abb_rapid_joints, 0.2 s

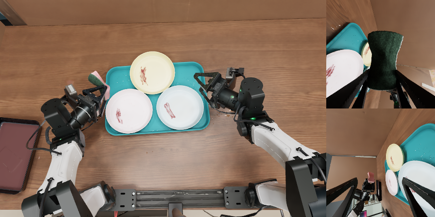R joints 11 84 32 32 -39 71, 361 -76 180, 61 75 -27, -7 -29 -95, 94. L joints 22 74 27 19 50 -65, 342 245 168, 80 -51 -30, 23 -20 95, 50. Camera 24 35 898, 33 2 -94, -2 -100 -2
T_ROB_R: MoveAbsJ [11.1,84.2,32.5,32.2,-38.5,70.6], vmax, fine, tool0;
T_ROB_R: g_MoveTo 94.2;
T_ROB_L: MoveAbsJ [21.8,73.9,26.5,19.0,50.3,-64.6], vmax, fine, tool0;
T_ROB_L: g_MoveTo 49.9;

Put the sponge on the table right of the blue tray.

T_ROB_R: MoveAbsJ [12.3,89.1,37.0,34.5,-42.9,77.3], vmax, fine, tool0;
T_ROB_L: MoveAbsJ [17.2,78.1,31.1,22.1,55.4,-70.3], vmax, fine, tool0;
T_ROB_L: g_MoveTo 42.3;
